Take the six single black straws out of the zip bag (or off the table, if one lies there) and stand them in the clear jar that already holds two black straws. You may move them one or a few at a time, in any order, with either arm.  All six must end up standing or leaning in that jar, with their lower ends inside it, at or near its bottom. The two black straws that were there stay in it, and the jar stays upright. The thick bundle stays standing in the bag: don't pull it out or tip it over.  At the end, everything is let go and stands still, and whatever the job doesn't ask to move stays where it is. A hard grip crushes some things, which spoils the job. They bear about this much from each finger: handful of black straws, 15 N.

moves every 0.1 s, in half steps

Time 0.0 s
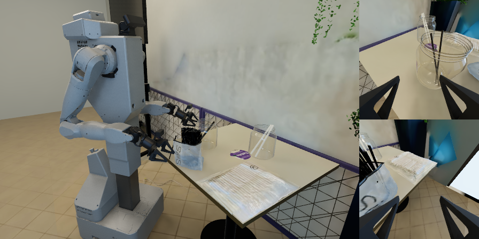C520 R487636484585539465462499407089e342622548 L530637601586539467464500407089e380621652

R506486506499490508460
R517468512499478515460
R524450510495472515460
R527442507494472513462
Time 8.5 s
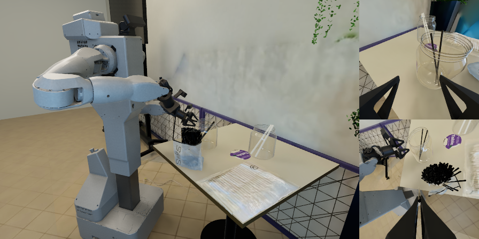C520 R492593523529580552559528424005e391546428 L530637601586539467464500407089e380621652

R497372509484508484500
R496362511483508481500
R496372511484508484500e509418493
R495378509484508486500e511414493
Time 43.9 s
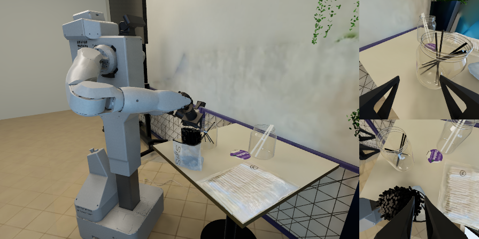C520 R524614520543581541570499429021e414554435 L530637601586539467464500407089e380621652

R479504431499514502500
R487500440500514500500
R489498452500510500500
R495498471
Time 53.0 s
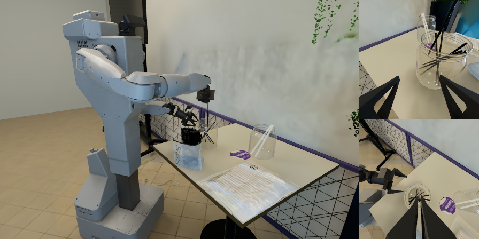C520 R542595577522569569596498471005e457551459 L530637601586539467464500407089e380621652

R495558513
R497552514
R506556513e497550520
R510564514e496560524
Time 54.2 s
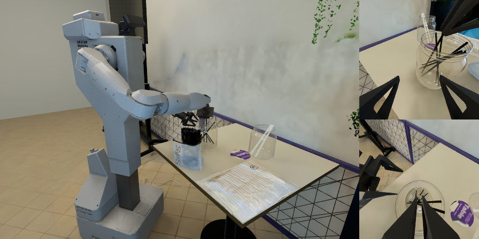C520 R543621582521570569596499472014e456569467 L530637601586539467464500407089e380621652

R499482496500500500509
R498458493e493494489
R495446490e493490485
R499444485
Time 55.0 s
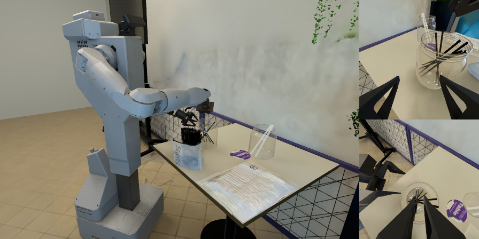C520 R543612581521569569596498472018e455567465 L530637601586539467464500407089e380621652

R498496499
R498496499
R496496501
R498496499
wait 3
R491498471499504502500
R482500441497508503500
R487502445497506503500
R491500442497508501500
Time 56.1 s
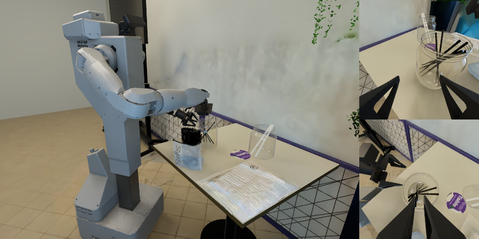C520 R540613571522571566595499469018e450566459 L530637601586539467464500407089e380621652

R488500437497508501500
R477498431497508503500
R488498443497508503500
R489498441499508504500
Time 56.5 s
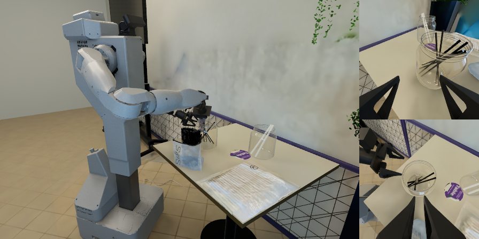C520 R537613560525574563594499465018e443564453 L530637601586539467464500407089e380621652

R486496438499508504500
R479496431497510503500
R487498445497508501500
R488498443499508502500
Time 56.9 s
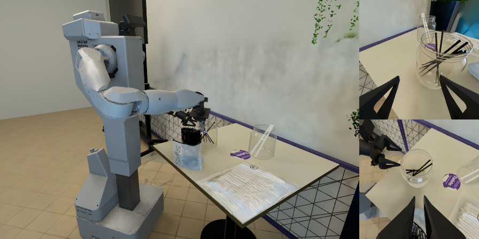C520 R534614548526575560592500460018e436561447 L530637601586539467464500407089e380621652

R486496438499508504500
R480494430497508503500
R487494445497508501500
R488498443497508501500
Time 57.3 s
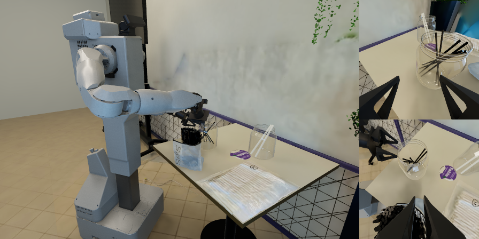C520 R531613536529577557590500455018e428559442 L530637601586539467464500407089e380621652

R483500439497508503500
R479498431497508503500
R487496445497508501500
R489500441497508501500
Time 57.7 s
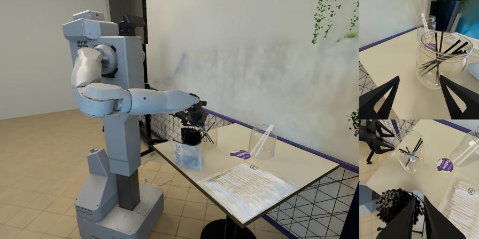C520 R528613525530578554587500451018e421556438 L530637601586539467464500407089e380621652

R486504438497508503500
R485502440497508501500
R487500447497506501500
R491502465
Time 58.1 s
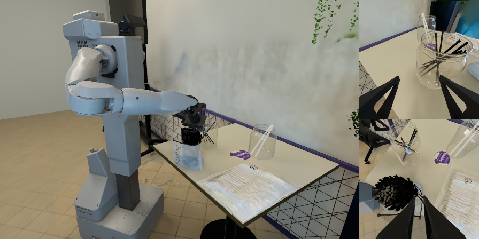C520 R525614515531580552585501447018e415554435 L530637601586539467464500407089e380621652

R496504475498502499500
R496504480498502499500
R495506477
R496506475496502499500
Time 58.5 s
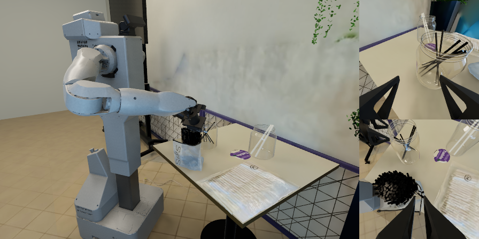C520 R524614512531580551585501447018e412554434 L530637601586539467464500407089e380621652

R497506478
R498506482498502499500
R497506484
R498506482498502499500
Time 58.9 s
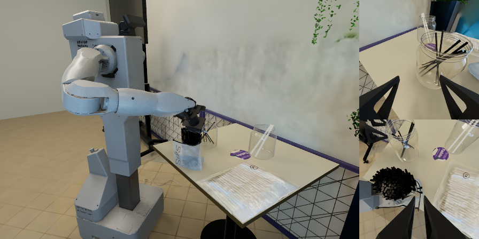C520 R524615509532580551584501446018e411553433 L530637601586539467464500407089e380621652

R497504484
R499502489
R502502494
hold
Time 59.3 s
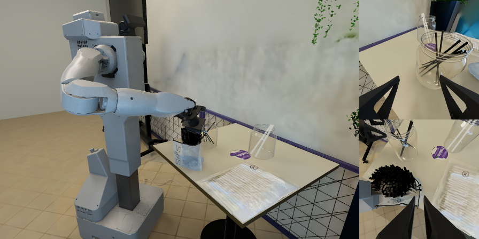C520 R523615508532580550584501445018e410553433 L530637601586539467464500407089e380621652

hold
hold
hold
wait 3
R502518505504500508500
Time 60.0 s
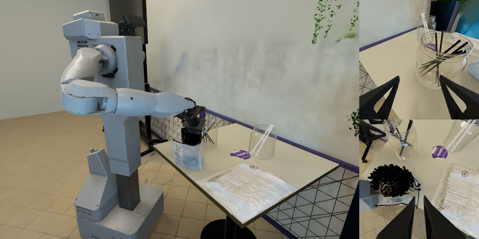C520 R524616507532581550584501445018e410553433 L530637601586539467464500407089e380621652

R504534512509500516500
R510536520510502514500
R511528536509500511500
R506514532506500506500
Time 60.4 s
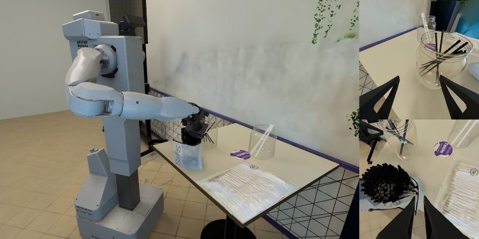C520 R526622509527581552583508445018e415556435 L530637601586539467464500407089e380621652

R507504523
R502500513503502503489
R501498504503502503489
R499498504504502501495
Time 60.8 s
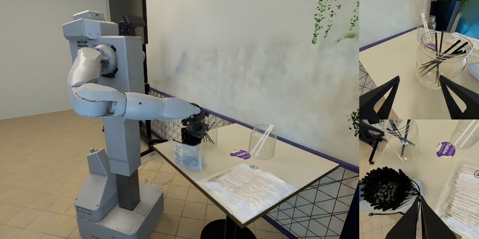C520 R526622512525581553584509446005e417556436 L530637601586539467464500407089e380621652

R499496504
R499498504
R499498504
R499472504
R501448503
R504420501
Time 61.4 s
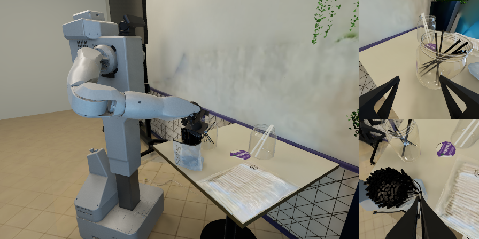C520 R526619511525581553583510445005e416555436 L530637601586539467464500407089e380621652

R511396499503498499500
R511382499
R511380498503496499500
R509380499504496501500
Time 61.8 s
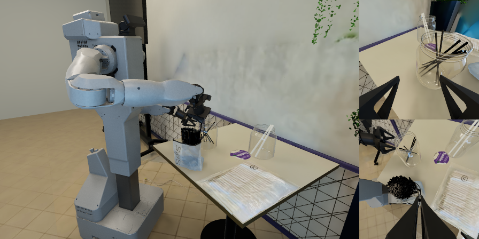C520 R528598511523581554585510448005e418547434 L530637601586539467464500407089e380621652

R511380499504496501500
R510378501
R511380499503496499500
R508396501
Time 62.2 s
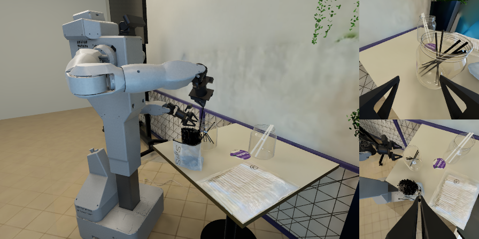C520 R529576510521581555586511451005e420538433 L530637601586539467464500407089e380621652

R508412501503498499500
R504450501
R502482505
R498498506
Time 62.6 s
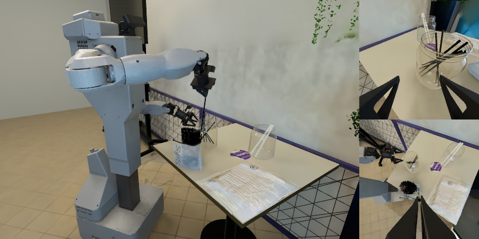C520 R531565509523580555587509451005e421534433 L530637601586539467464500407089e380621652

R495504507e500492500
R497500508
R498496506
R500486506
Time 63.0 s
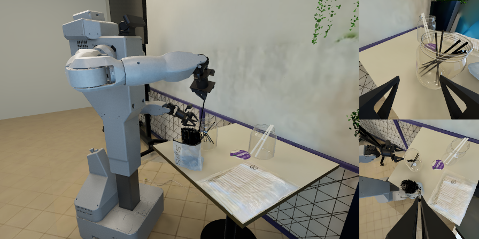C520 R530569509521581555586511451005e421534433 L530637601586539467464500407089e380621652

R500488506
R500494506
R498494506
R498494506
R498494506
R498494506
R503494535503498497500
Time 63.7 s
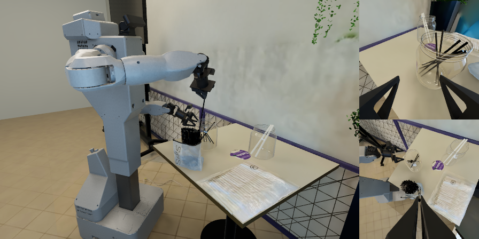C520 R530568509522581555586511450005e421534433 L530637601586539467464500407089e380621652

R507494560505498493500
R505494582505494491500
R501504589506492494500
R501510583504494495500e533500514
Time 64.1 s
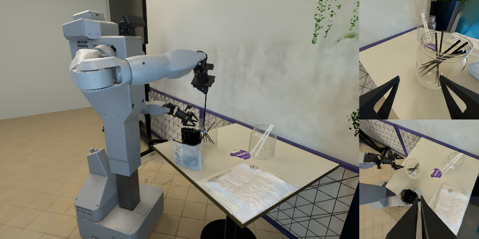C520 R533565523527577558588505452005e426535435 L530637601586539467464500407089e380621652

R502506581504494495500e533494514
R504498580503494492500
R510484582506494489500
R505494584505494491500
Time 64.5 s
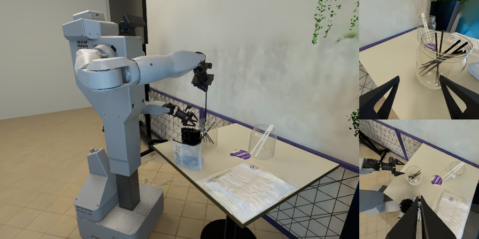C520 R535564537531574559589500455005e433536439 L530637601586539467464500407089e380621652

R501504583505494493500e540496520
R499508582504494495500e539490522
R502500579505494493500
R508484581506494489500
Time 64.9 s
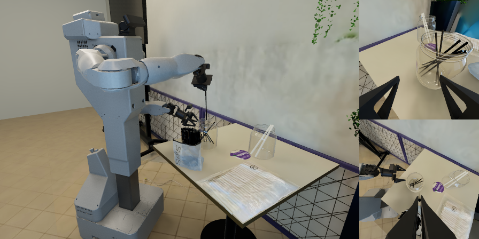C520 R537566552533571562590496457005e441536443 L530637601586539467464500407089e380621652

R503492582505494491500
R502512581504494495500e545498530
R502526581504494495500e544500532
R506524574502496494500
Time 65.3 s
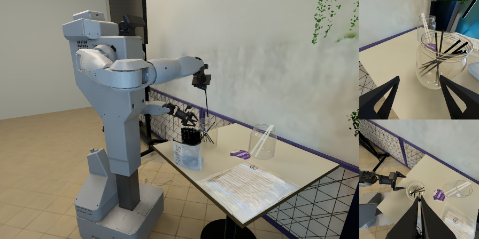C520 R538569567535568564591492460005e449538449 L530637601586539467464500407089e380621652

R510534556504498495500
R510558539
R510570525e517528519
R510584514e511532517
